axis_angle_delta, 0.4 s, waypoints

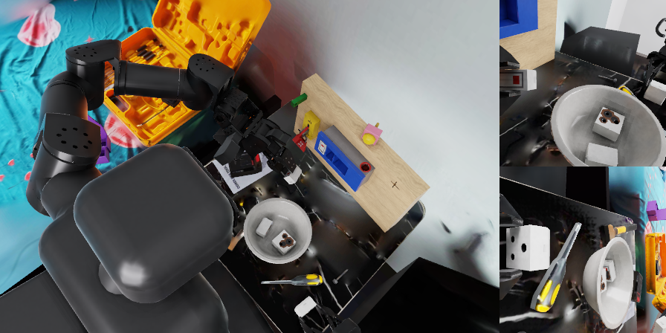R 235 -199 19, 6 86 -50, 100 -7 -1, 43. L 421 90 130, 16 -82 -55, -37 47 -80, 21. Camera 33 -205 1086, 30 34 -89, 75 -66 0

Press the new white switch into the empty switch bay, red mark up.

right position: 0.1 0.0 0.0; rotation: 0.82 -0.19 0.54 0.3; gripper: 0.0
left position: 0.3 -0.7 0.9; rotation: -0.67 0.27 0.69 18.2; gripper: 0.0
